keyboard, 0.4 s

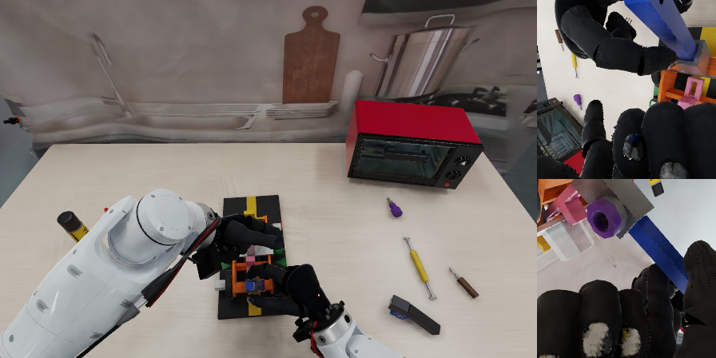R -43 546 229, -99 2 -10, 10 35 -93, 23, tips -4 -138 192, 3 -171 187, -4 -127 90, 6 -125 86, 10 -127 69. L 1 495 273, 88 26 -39, 3 79 61, 59, tips -47 121 192, -38 192 188, -11 134 94, -1 132 79, 10 126 67. Camera 699, -1 73 68, 100 2 0

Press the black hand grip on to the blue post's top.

R> d9 f1 z3 L> z2
